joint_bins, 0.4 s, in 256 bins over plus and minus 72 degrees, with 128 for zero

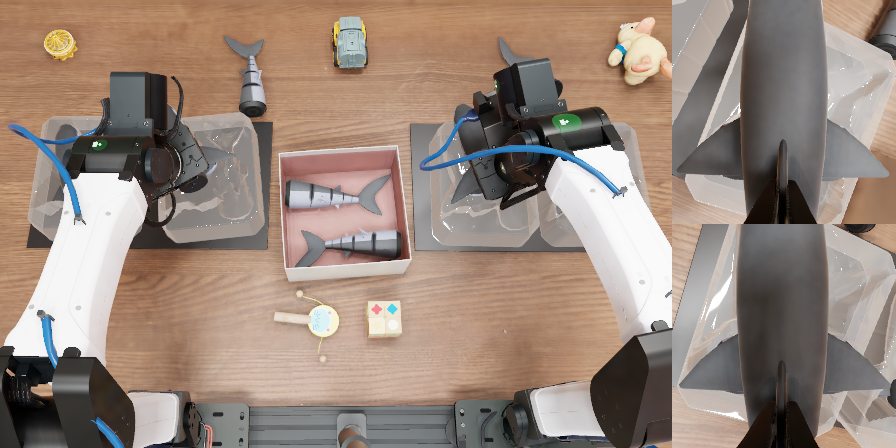R joints 10 92 76 -59 7 -11, 347 -211 166, 28 -8 -96, 32 -93 17, 5. L joints -1 87 69 -48 -2 -30, 358 248 165, 40 3 -92, 44 -88 17, 5. Camera 28 38 907, 31 -2 -95, -1 -100 1

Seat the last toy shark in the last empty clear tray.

131 130 121 137 131 132 0 128 130 120 138 130 128 0
